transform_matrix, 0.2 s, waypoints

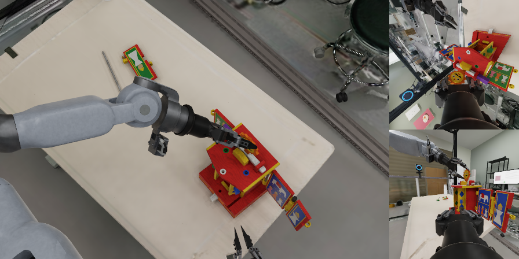R 377 127 123, 47 88 -9, 88 -47 0, 16. L 506 249 265, 57 -59 -57, 6 72 -70, 64. Camera 106 -6 1335, 28 31 -91, 74 -67 0
right matrix: 0.041 0.882 0.469 0.377 0.081 -0.471 0.878 0.127 0.996 0.002 -0.090 0.123; gripper: 0.016
left matrix: -0.818 0.055 0.572 0.506 -0.367 0.715 -0.594 0.249 -0.442 -0.697 -0.565 0.265; gripper: 0.064

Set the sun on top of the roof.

right matrix: 0.042 0.881 0.472 0.377 0.079 -0.474 0.877 0.127 0.996 0.001 -0.090 0.123; gripper: 0.015
left matrix: -0.819 0.047 0.572 0.505 -0.367 0.723 -0.585 0.251 -0.442 -0.689 -0.575 0.260; gripper: 0.045
